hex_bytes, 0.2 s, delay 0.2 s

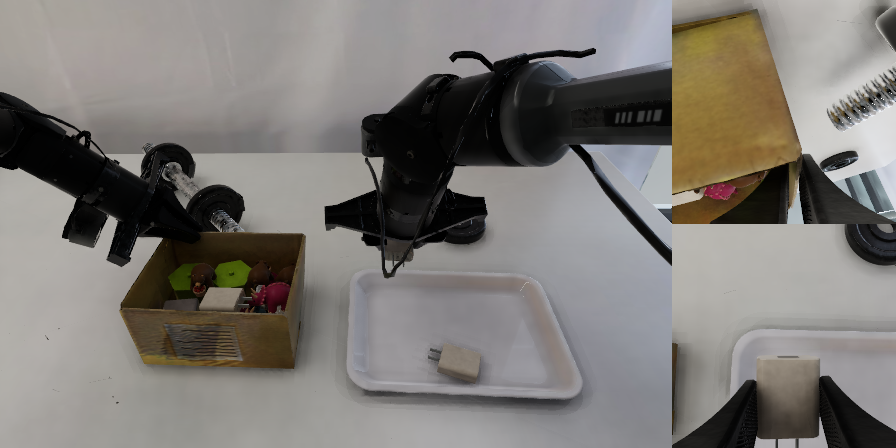R 70 329 412, 3 86 50, 100 -5 2, 34. L -198 362 467, 66 73 17, 6 -27 96, 6. Camera 457, -1 60 80, 100 1 0

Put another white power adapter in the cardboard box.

8366907DE800867838B20800800800800800800FD0
